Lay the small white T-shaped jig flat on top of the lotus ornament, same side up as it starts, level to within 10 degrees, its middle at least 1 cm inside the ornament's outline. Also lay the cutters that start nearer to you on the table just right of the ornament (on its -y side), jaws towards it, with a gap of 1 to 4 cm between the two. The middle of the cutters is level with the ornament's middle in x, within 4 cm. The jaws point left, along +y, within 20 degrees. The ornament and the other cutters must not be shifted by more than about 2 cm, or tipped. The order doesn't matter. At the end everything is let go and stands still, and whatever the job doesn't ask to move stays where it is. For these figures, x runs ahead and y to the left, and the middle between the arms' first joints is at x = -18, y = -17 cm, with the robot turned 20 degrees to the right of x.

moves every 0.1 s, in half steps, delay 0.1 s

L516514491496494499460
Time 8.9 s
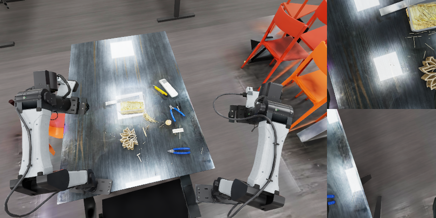C559 R586669339503589546600502490098 L409668350503588547600501492098

L532526482491490498460
L551540468487484498460
L555542461488478495476
L545534462491474497486
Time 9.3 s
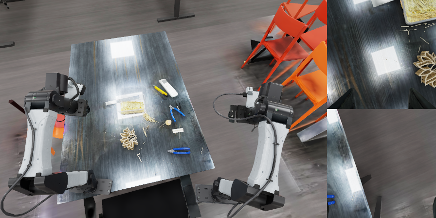C559 R586669339503589546600502490098 L416673348504591541600500492045

L541534463493472496500
L544538464491470498500
L549546460491470498500
L529530472493474498500
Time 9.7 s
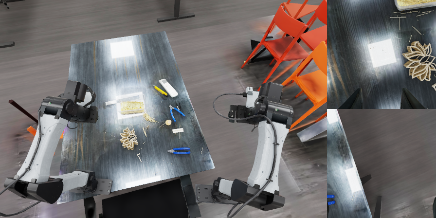C559 R586669339503589546600502490098 L426680342502594535600498499037

L526530474495472497500
L532532474496472499500
L547546463491474498500
L531532472494478500500
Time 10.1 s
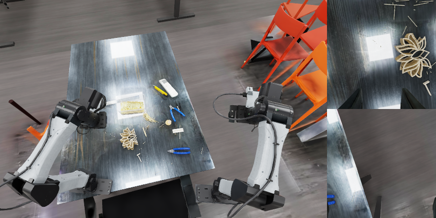C559 R586669339503589546600502490098 L434687337500595531600498506037

L526532476494474500500
L532538474494472500500
L546552465490474501500
L530540474490478501500
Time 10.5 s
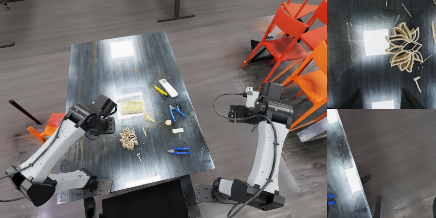C559 R586669339503589546600502490098 L442692333500596527599496513037

L529540479490474501500
L532544476492474500500
L546556465488476502500
L529544472490480503500
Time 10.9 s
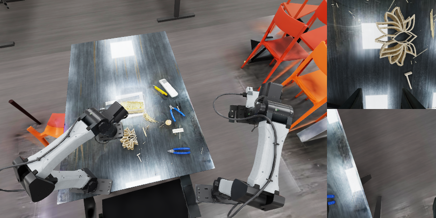C559 R586669339503589546600502490098 L449699328499598522598496521037

L531542476490476501500
L536546473489476499500
L545560464485476500500
L533548469488482502500
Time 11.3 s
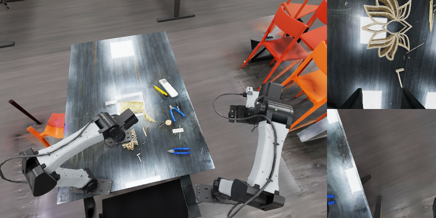C559 R586669339503589546600502490098 L457706325498598518596496528037

L531548472487480500500
L535550471489478497500
L541564463485478500500
L530550468486482502500
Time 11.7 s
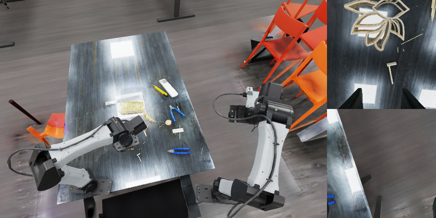C559 R586669339503589546600502490098 L464714321499599513593497535037

L524546474487482500500
L519542480487482500500
L516546476488482502500
L514544477486484502500
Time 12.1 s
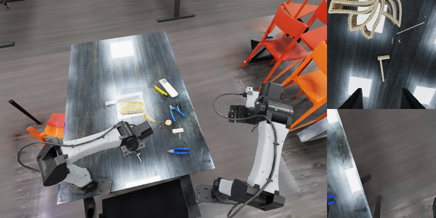C559 R586669339503589546600502490098 L469721318500600508591497542037

L506534479488488503500
L501528483490488503500
L497526482490490503500
L493528483489492505500
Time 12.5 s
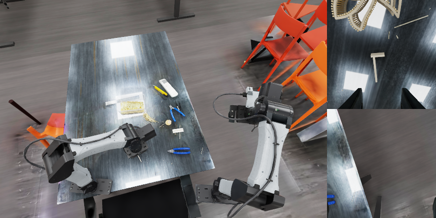C559 R586669339503589546600502490098 L472726317501600505588496547037

L491526484489492505500
L491526484490492507500
L489526484490492507500
L487522485490492507500
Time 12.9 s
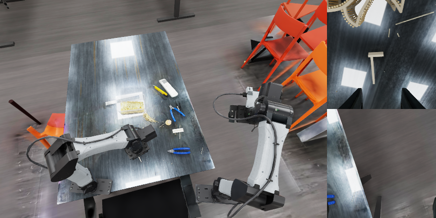C559 R586669339503589546600502490098 L473729317502600503587497549037

L485516486492494507500
L483512486492496509500
L483508486494498508500
L483508486494498508500
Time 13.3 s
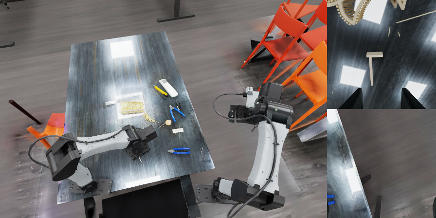C559 R586669339503589546600502490098 L474731316503600502586497551037

L481508487494498508500
L481508487492498509500
L481508487492498509500
L481506487493498511500
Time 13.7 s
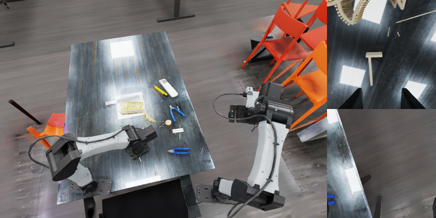C559 R586669339503589546600502490098 L474731316503600502586496551037

L481506487495498510500
L481506487495498510500
L480506489495498510500
L480506489495498510500
L480506489495498510500
L480506489495498510500
L480506489495498510500
L482506489495498510500
L483506491494498508500
L488502493497498505500
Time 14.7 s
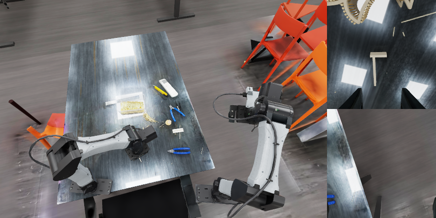C559 R586669339503589546600502490098 L473731315501600500586499551037

L492502494
L492502494
L493500496
L494500495
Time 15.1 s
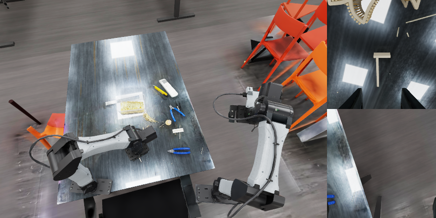C559 R586669339503589546600502490098 L472732315500600500586500552037

L495500497
L495500497
L495500497
L494506495
L494512495
L496512495
L501512498
L506514500500502500500
L506514500
